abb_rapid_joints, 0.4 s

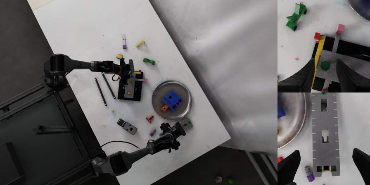R joints -6 118 -91 2 52 -8, 466 -343 106, 30 0 -95, 0 -100 0, 94. L joints -24 111 -74 1 27 -6, 431 101 94, 47 -18 -86, -35 -94 0, 38. Camera 310 -223 1442, 8 14 -99, 88 -48 0
T_ROB_R: MoveAbsJ [-6.2,118.1,-90.7,2.5,52.4,-7.8], vmax, fine, tool0;
T_ROB_R: g_MoveTo 94.4;
T_ROB_L: MoveAbsJ [-24.1,111.4,-73.5,0.8,27.1,-5.5], vmax, fine, tool0;
T_ROB_L: g_MoveTo 37.5;

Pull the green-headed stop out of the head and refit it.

T_ROB_R: g_MoveTo 94.2;
T_ROB_L: MoveAbsJ [-24.3,111.2,-73.1,1.9,26.4,-6.6], vmax, fine, tool0;
T_ROB_L: g_MoveTo 0.5;
